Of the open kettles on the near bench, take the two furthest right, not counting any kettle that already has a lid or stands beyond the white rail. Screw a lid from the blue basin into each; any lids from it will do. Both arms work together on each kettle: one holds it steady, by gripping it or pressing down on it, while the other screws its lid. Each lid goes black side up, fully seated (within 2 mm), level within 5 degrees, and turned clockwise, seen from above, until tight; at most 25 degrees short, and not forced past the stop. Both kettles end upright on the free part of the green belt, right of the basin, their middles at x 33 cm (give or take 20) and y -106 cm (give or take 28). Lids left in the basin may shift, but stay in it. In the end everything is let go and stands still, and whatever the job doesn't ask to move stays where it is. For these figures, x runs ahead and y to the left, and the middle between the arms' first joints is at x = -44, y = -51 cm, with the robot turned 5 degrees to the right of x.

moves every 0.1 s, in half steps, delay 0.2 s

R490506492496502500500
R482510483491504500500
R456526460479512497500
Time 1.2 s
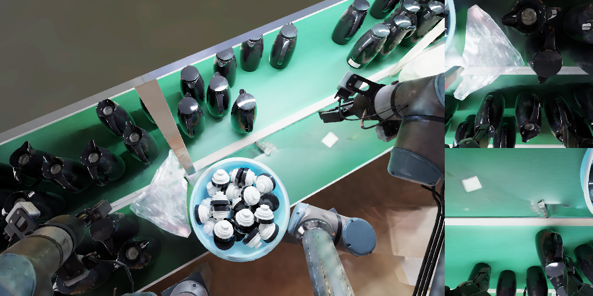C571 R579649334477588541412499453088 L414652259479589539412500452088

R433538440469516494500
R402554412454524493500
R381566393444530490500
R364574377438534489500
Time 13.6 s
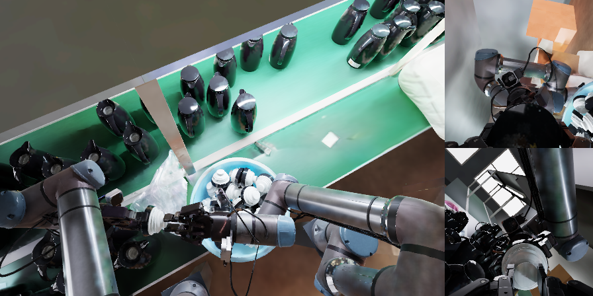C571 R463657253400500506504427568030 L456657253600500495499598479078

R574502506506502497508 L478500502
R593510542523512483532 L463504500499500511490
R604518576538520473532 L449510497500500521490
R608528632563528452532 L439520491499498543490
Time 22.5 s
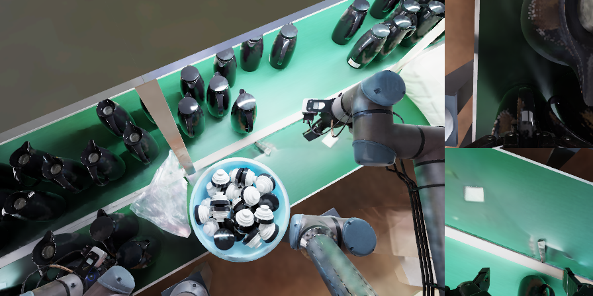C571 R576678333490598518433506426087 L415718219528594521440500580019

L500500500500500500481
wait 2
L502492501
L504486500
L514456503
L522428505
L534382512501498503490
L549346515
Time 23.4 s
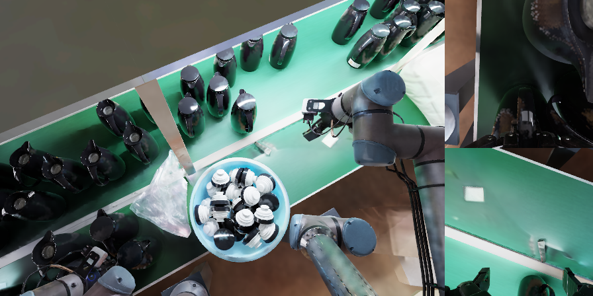C571 R576678333490598518433506426087 L416717219529594520440501580019

L569320529501496503490
L586302538501494503490
L607304559501492503490
L623308575502492501490
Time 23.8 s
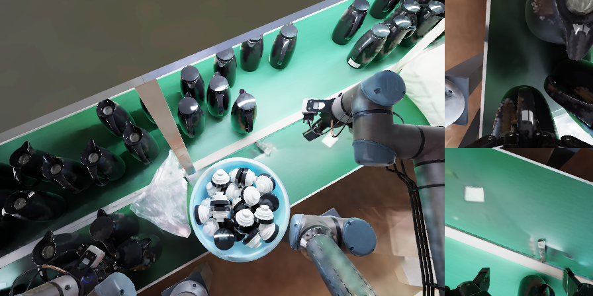C571 R576678333490598518433506426087 L420703221528594520439501580019

R509502509500498500500 L641328589502490501490
R516502520498496499500 L654344601502490501490
R536504547497490496500 L670376610502488501490
R552506572496486495500 L681402615502488501490
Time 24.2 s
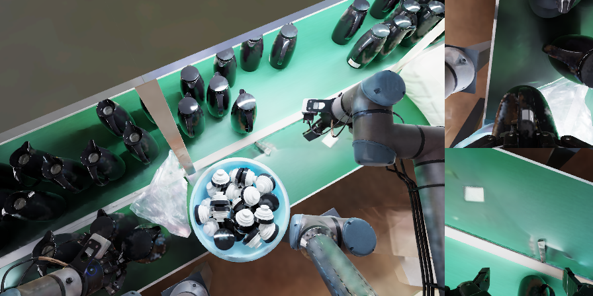C571 R576678333490598518433506426087 L435678231526594521436500577019

R571508599494480494500 L694434620503488499490
R587510616492478493500 L705456624503488499490
R597512631492474493500 L711472627503488499490
R603512637490474492500 L716480630503488499490
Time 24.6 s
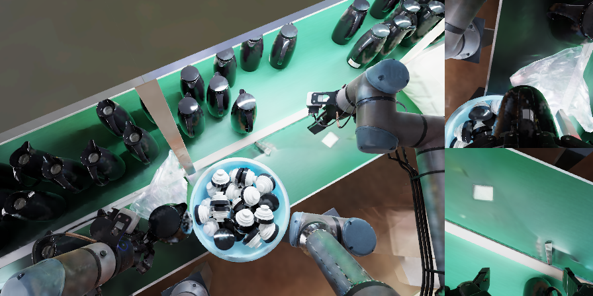C571 R582679341491598516437506422087 L456667245524594522433500574019

R607512641490472492500 L711488639503488499490
R608514644491472491500 L704490649503488499490
R608514644491472491500 L690494664503488499490
R608514644491472491500 L678498678501488498490
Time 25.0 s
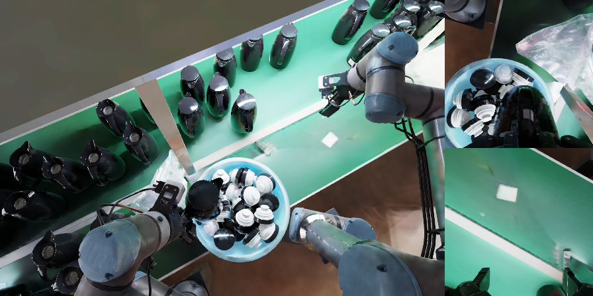C571 R594680357492599511446505416087 L481665261523594523429500571019

R608514644490472492500 L667500690501488498490
R610514645490472492500 L660504700501488498490
R610514645490472492500 L655504704503490499490
R610516645490472492500 L653506707503490499490
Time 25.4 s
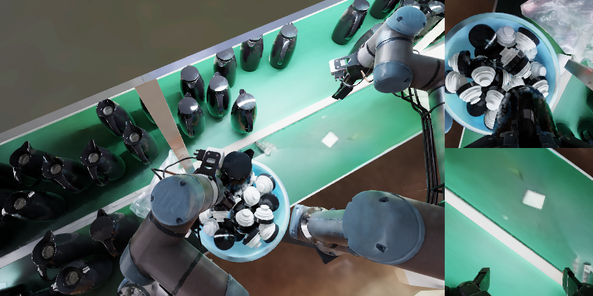C571 R606681374495600507457504410087 L502665281522594524426500567019

R602514634490474492500 L649508710503488499490
R595514625490476492500 L647512711503488499490
R578512600494482494500 L640526710503486499490
R560510578496486495500 L633538710503484499490
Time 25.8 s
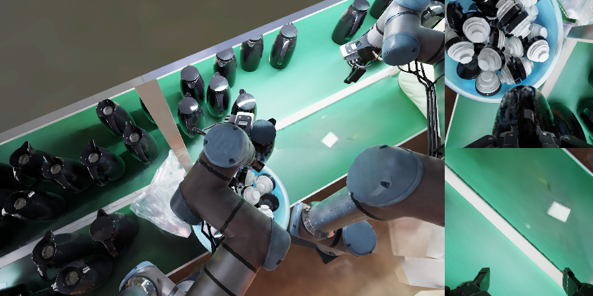C571 R618682390497600503466502406087 L519665303521594525423500564019

R540508552497490496500 L627556709501480498490
R525506530496494498500 L620570710501478498490
R513504514 L611582709501476498490
R508502507 L604588710503474499490
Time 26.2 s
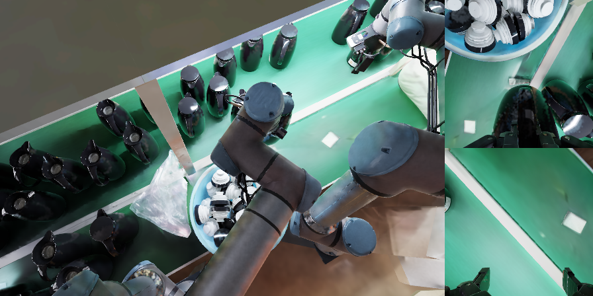C571 R627683402500600501474500404087 L537670331519594527419500558019

R504502502 L586598709503468499490
L567604710503462499490
L540614709503454499490
L519620711503448499490
